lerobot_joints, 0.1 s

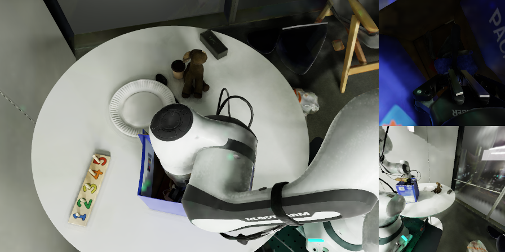R joints 16 -9 21 -143 5 128 20, 336 262 97, -10 -5 -99, -24 97 -2, 14. Camera 210 384 805, 34 -30 -89, -66 -76 1
{"j1.pos": 16.3, "j2.pos": -9.1, "j3.pos": 21.0, "j4.pos": -142.6, "j5.pos": 4.9, "j6.pos": 128.0, "j7.pos": 19.5, "grip.pos": 16}

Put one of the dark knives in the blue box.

{"j1.pos": 16.3, "j2.pos": -9.0, "j3.pos": 21.0, "j4.pos": -142.6, "j5.pos": 4.9, "j6.pos": 128.0, "j7.pos": 19.5, "grip.pos": 3}
